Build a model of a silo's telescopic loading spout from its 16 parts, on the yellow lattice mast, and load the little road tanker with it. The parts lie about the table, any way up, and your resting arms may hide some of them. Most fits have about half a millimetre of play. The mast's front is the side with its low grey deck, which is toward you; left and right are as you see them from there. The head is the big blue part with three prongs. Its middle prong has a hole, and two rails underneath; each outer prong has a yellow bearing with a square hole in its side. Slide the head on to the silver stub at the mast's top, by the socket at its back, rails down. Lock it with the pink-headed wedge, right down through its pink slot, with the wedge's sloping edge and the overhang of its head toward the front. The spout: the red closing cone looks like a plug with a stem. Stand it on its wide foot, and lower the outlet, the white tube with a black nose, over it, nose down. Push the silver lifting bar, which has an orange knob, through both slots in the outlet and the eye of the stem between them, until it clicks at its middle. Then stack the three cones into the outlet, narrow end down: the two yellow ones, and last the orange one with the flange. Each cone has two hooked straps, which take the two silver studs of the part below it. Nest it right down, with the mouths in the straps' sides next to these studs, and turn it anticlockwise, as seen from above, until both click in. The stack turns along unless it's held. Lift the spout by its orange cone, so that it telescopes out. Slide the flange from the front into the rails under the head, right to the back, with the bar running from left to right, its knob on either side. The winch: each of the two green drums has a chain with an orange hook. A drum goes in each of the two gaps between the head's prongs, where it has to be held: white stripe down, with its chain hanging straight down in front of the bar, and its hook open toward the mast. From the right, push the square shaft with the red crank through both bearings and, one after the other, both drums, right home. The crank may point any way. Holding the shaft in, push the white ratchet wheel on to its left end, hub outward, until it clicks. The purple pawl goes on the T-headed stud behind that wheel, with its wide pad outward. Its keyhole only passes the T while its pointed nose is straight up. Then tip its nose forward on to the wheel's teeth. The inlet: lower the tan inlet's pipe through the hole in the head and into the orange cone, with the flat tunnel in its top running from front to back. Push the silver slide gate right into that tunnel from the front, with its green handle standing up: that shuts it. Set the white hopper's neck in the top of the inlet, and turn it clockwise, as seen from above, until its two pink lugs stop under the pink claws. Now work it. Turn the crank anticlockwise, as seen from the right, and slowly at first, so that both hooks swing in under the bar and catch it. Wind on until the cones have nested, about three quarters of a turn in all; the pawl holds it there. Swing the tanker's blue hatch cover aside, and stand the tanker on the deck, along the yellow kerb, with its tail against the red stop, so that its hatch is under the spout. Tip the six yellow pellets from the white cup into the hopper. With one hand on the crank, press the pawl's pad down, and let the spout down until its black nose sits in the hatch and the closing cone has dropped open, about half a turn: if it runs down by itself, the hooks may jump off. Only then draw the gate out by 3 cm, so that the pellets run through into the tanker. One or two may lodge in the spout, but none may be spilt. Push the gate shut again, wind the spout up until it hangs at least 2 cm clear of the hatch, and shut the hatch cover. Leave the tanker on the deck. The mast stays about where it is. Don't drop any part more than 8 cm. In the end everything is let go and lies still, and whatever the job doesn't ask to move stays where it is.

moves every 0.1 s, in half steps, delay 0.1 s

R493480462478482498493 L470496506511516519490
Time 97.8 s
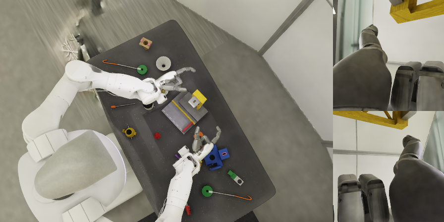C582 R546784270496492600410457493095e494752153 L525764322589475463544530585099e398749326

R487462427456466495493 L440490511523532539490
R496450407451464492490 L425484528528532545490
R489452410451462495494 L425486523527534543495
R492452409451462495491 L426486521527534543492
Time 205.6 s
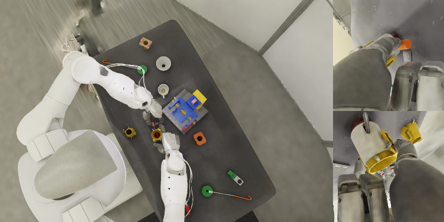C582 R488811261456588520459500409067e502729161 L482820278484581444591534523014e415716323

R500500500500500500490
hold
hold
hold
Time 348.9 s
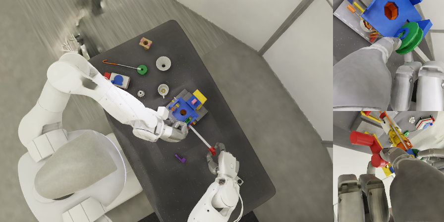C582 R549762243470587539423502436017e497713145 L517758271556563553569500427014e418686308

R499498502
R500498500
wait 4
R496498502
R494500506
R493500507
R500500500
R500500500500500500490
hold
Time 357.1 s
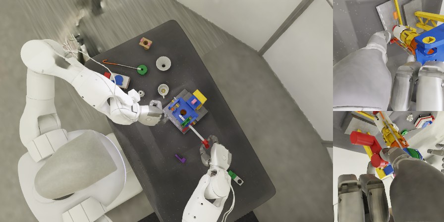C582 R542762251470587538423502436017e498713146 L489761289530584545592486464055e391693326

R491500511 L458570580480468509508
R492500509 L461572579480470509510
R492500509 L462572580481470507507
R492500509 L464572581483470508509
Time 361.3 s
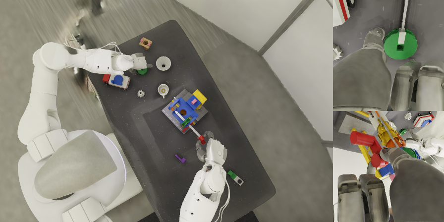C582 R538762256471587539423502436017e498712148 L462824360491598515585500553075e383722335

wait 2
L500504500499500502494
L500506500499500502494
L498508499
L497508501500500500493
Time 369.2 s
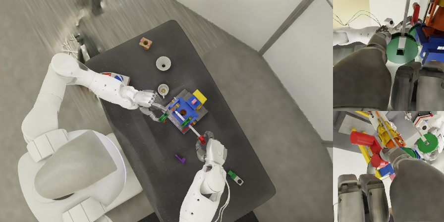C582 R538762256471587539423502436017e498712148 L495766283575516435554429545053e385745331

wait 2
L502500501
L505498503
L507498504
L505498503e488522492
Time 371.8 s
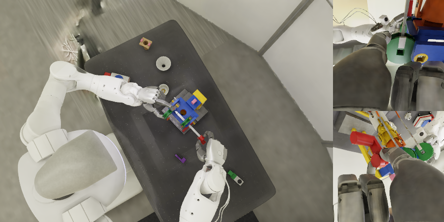C582 R538762256471587539423502436017e498712148 L500763286575516436554429546053e380757326

L506498506
L504496505e497514493
L502498504e497516491
L503502502
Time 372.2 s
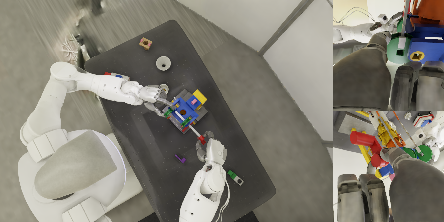C582 R538762256471587539423502436017e498712148 L501762287575516436554429545053e380758326

L505500503
L506500506
L506500506
L506500506
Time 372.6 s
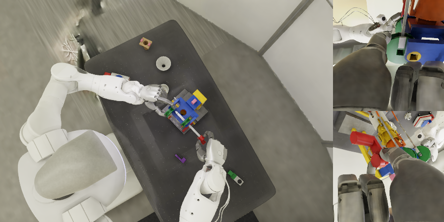C582 R538762256471587539423502436017e498712148 L502762288575516436554429546053e381759325

L503500502
L503498502
L504498505e500512493
L506500506e501514491
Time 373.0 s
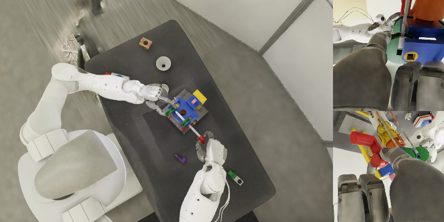C582 R538762256471587539423502436017e498712148 L503762289575516436554429545053e381759325

L504504505
L504500505
L503500502
L505500503
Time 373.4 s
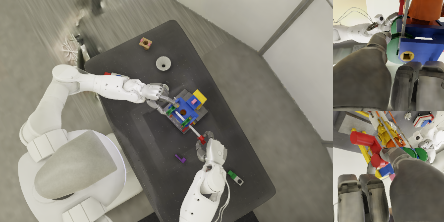C582 R538762256471587539423502436017e498712148 L504762290575516436554429545052e382761324

L504500505
L504498505
L506498506
L506500506
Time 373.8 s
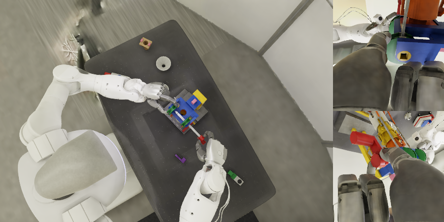C582 R538762256471587539423502436017e498712148 L505762291575516436554429546052e382761324

L503500502
hold
hold
hold
L502502501500500500514
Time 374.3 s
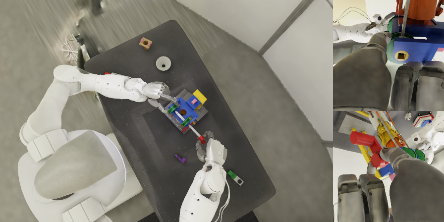C582 R538762256471587539423502436017e498712148 L505762291575516436554429546052e383761324

hold
hold
L500500500500500500491
L500500500500500500489
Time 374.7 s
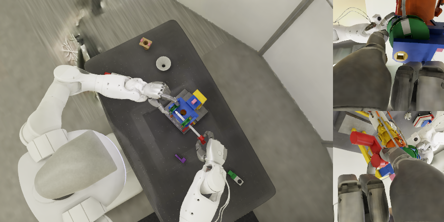C582 R538762256471587539423502436017e498712148 L505762292575516436554429546059e383761323

L500500500500500500495
hold
hold
hold
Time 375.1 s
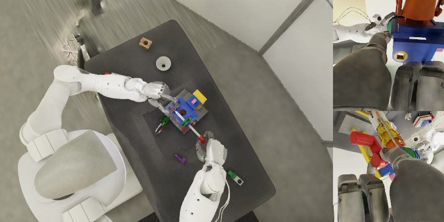C582 R538762256471587539423502436017e498712148 L505762292575516436554429546052e383761323

hold
R498500503
R496500507
R494500506
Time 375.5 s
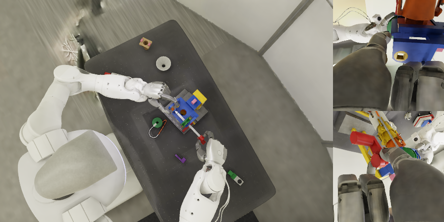C582 R538762256471587538423502436017e498712148 L505762292575516436554429546052e383761323

R494500506
R497500505
R497500505
R494500506
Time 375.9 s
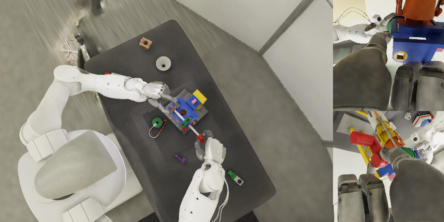C582 R537762257470587538423502436017e498712148 L505762292575516436554429546052e383761323

R494500506
R496500507
R496500507
R494500506
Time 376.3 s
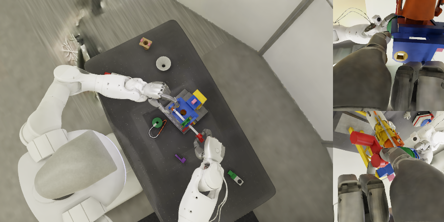C582 R536762258470587538423502436017e499712149 L505762292575516436554429546052e383761323

R494500506
R496500507
R496500507
R495500504
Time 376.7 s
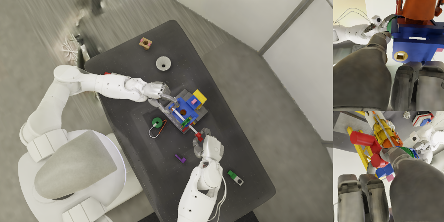C582 R534762259470587538423502436017e499712149 L505762292575516436554429546052e383761323

R495500504
R497500505
R496500507
R494500506
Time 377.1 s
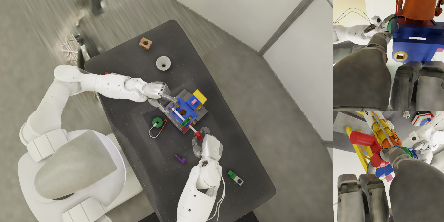C582 R534762260470587538423502436017e499712149 L505762292575516436554429546052e383761323

R497500505
R497500505
R494500506
R493500507
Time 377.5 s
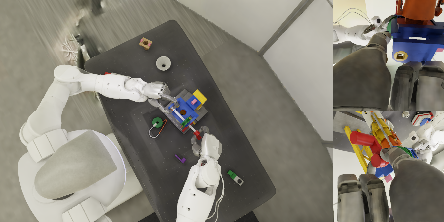C582 R533762261470587538423502436017e499712150 L505762292575516436554429546052e383761323

R493500507
R500500500
R500500500
hold
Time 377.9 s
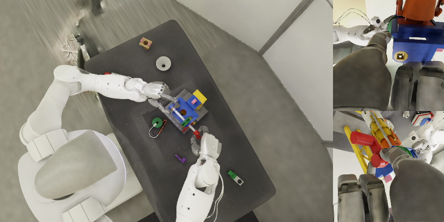C582 R532762262471588538423502436017e499712150 L505762292575516436554429546052e383761323

hold
R505500496 L500500500500500500510
R509500489 L500500500500500500510
R510502488 L490498508500500500509
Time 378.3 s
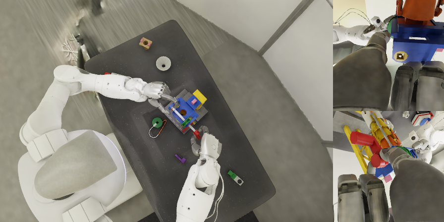C582 R533762261470587539423502436017e499712150 L506762292575516436554429546056e383761324

R509502489 L482496517500500500505
R508500491 L478498519
R506500494 L486498510
R506502494 L486498510
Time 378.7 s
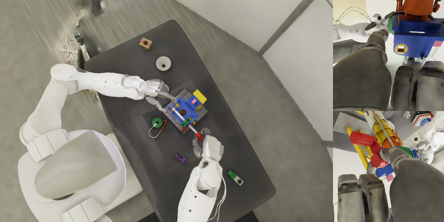C582 R534762259470587539423502436017e499712149 L502761294575516436554429546062e380760325

R508502491 L481496514
R509500489 L478498519
R504500493 L486498510
R503500495 L486498507500500500507
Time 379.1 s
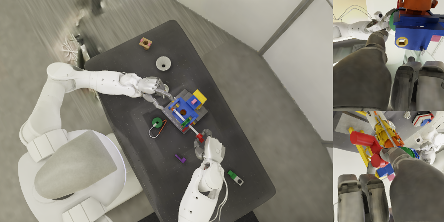C582 R536762258470587539423502436017e498712148 L499761297575516436554429546062e376758326

R507502493 L479498510500500500507
R508502491 L474498514
R504500493 L478498512
R502500497 L477498509
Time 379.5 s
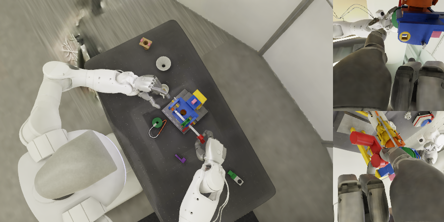C582 R537762256471587539423502436017e498712148 L495760299575516436554429546068e373756326

L476498508e475500498
L473500509e473500497
L472502506
L474500507
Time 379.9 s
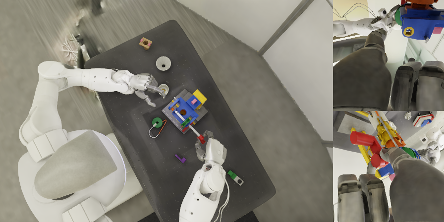C582 R537762256471587539423502436017e498712148 L489760301575516436554429546068e368755326

L474498507500500500506
L474498507500500500506
L475500505
L478500505
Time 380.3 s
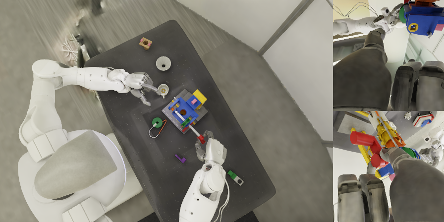C582 R537762256470587539423502436017e498712148 L484759302575516436554429546073e363753327

L481500504
L482500505e482502495
L486500503e485506493
L487502501
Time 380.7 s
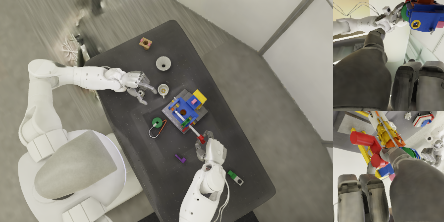C582 R537762256470587539423502436017e498712148 L480759304575516436554429546073e360751326

L487500501
L487500501
L489500502
L491500503
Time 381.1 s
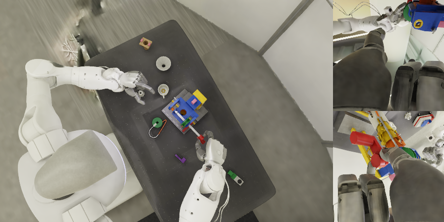C582 R537762256471587539423502436017e498712148 L478759304575516436554429546073e357751326

L490502501
L491502499
L493502500
L493500500
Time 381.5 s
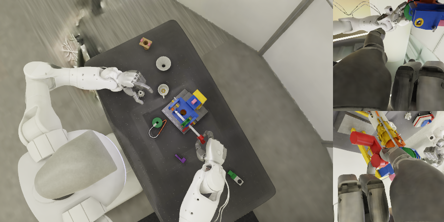C582 R537762256471587539423502436017e498712148 L476759304575516436554429546073e355753324

L493500500
L493500500
L491502499
L490502501
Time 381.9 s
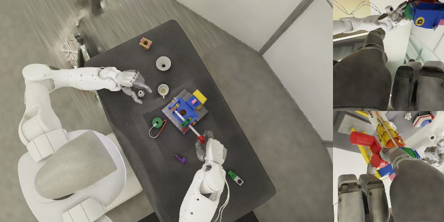C582 R537762256471587539423502436017e498712148 L474759305575516436554429546073e353755322

L492502502
L493502500
L493500500
L496500500
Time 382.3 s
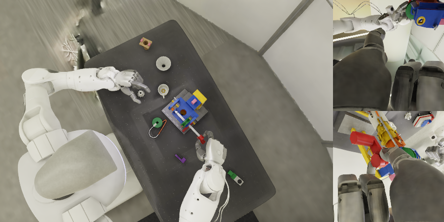C582 R537762256471587539423502436017e498712148 L473759305575516436554429546073e351759319

hold
hold
hold
hold
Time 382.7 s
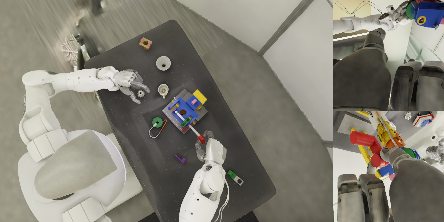C582 R537762256471587539423502436017e498712148 L472759305575516436554429546073e350761317

Le501492506
Le500490507
Le500490507
R500500500500500500525
R500500500500500500525
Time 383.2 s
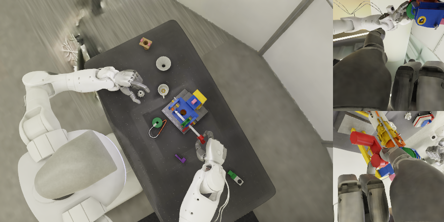C582 R537762256471587539423502436017e498712148 L472759305575516436554429546073e350762317

R500500500500500500520
hold
hold
hold
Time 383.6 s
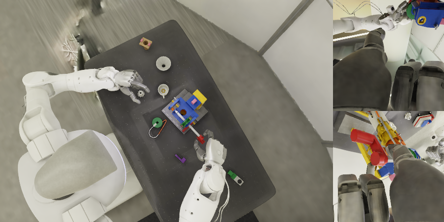C582 R537762256470587538423502436037e498712148 L472759305575516436554429546073e350762316

hold
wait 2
R509476489
R517452478
R500450471485498493500
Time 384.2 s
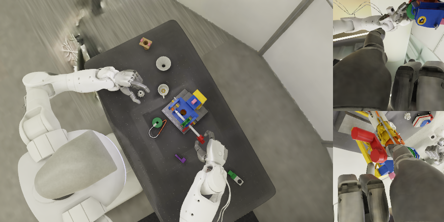C582 R538759254470588538423502436037e498711147 L472759305575516436554429546073e350762316

R479462470470494483500
R456470457458486473513
R437476443449478469513
R428486432457468467520
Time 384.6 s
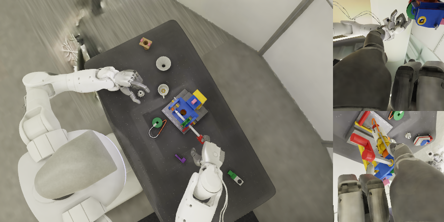C582 R532752246482598513429496430045e495704143 L472759305575516436554429546073e350762316

R422496426467460467515
R422534459485456476519
R426568497498456484513
R437586528504462493510
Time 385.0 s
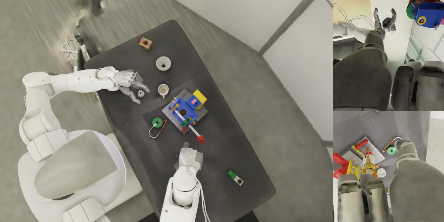C582 R515756236504600492451494413069e491701137 L472759305575516436554429546073e350762316

R447588549506470499505
R452590559503474502500
R456588564503478502500
R458586568503480502500
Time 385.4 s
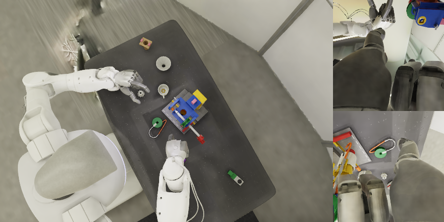C582 R505774246506600496472498404076e495705145 L472759305575516436554429546073e350762316

R460586569503480502500
R460586572502482504500
R460586572502484504500
R461584575502484504500
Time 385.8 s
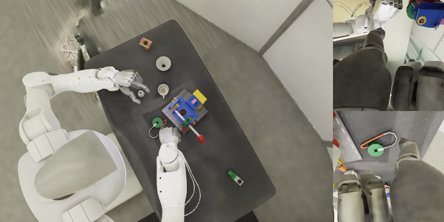C582 R497792261505600499485500401076e501711163 L472759305575516436554429546073e350762316

R461582575500484504500
R460582577500484504500
R462582578500486504500
R475548546501492503500
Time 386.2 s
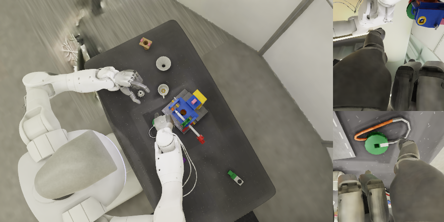C582 R490810277502600500496500400076e502721182 L472759305575516436554429546073e350762316

R488512511
hold
hold
hold
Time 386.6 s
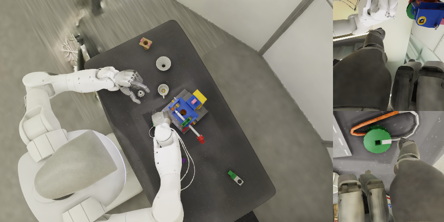C582 R487814281501600500498500400076e500725188 L472759305575516436554429546073e350762316

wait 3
R502510501
R500518500
R497520501
R499518502
R500516500
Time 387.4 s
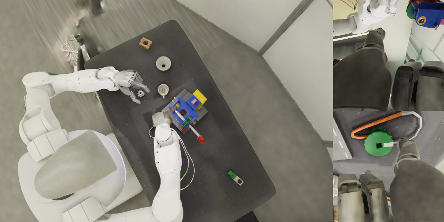C582 R487817281501600500498500400076e500727189 L472759305575516436554429546073e350762316

R498516499
R498512499
R500510500
R500510500
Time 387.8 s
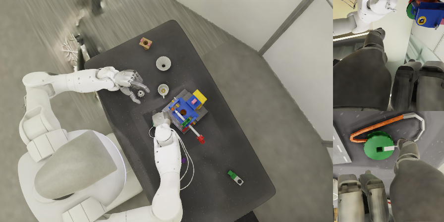C582 R487819281501600500498500400076e500728190 L472759305575516436554429546073e350762316

R497510501
R497510501
R500510500
R500510500
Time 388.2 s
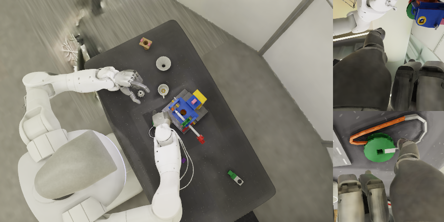C582 R487821281501600500498500400076e500729190 L472759305575516436554429546073e350762316

R498508499
R498508499500498500500
R500508500
R498508499
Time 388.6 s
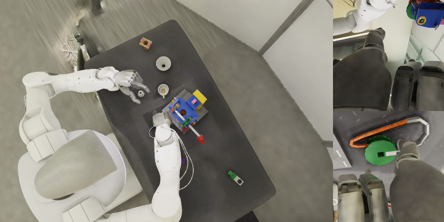C582 R488823281501600500498500400076e499730191 L472759305575516436554429546073e350762316

R498510499
R498510499
R497508501
R497506501
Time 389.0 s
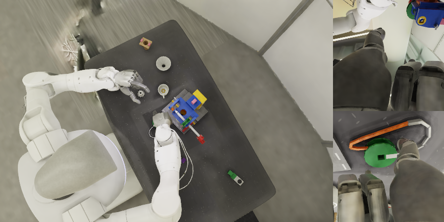C582 R488825281501600500498500400076e499731191 L472759305575516436554429546073e350762316

hold
hold
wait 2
R500504500500498500494
R500508500500498500494
